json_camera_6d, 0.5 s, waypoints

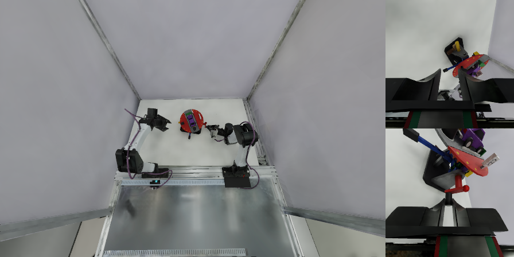R 138 -11 1040, -91 -26 34, 12 -92 -38, 18. L -193 -27 935, 24 -4 97, 45 -88 -15, 45. Camera 970, -2 -49 -87
{"right": {"position": [0.138, -0.011, 1.040], "rotation": [-0.408, 0.303, -0.861, 0.117, -0.918, -0.378], "gripper": 0.018}, "left": {"position": [-0.193, -0.027, 0.935], "rotation": [-0.858, -0.477, 0.190, 0.455, -0.878, -0.150], "gripper": 0.045}}

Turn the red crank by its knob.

{"right": {"position": [0.134, -0.005, 0.999], "rotation": [-0.401, 0.288, -0.870, 0.112, -0.927, -0.358], "gripper": 0.000}, "left": {"position": [-0.193, -0.027, 0.935], "rotation": [-0.858, -0.477, 0.190, 0.455, -0.878, -0.150], "gripper": 0.046}}
